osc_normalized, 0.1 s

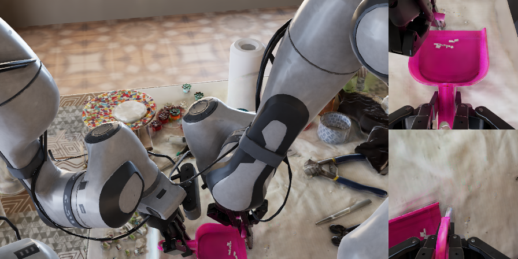R 308 -145 45, -2 -29 -96, -31 -91 29, 11. L 294 -11 36, -6 -39 -92, -99 12 1, 27. Camera -349 82 887, 76 -13 -63, -17 -99 0

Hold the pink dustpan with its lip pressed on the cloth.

[0.001, 0.009, 0.007, 0.021, -0.004, -0.003, 0.99, 0.002, 0.003, -0.003, 0.000, 0.000, 0.000, 0.99]
